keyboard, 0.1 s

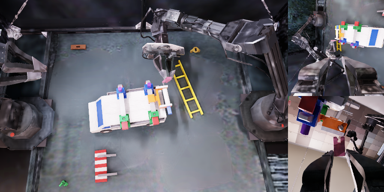R 87 645 303, 8 21 -97, 90 40 16, 18. L -210 383 187, 72 69 3, -68 72 -15, 22. Camera 822, 1 94 34, 100 -1 0

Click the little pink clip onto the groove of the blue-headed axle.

R> x18 L> x1
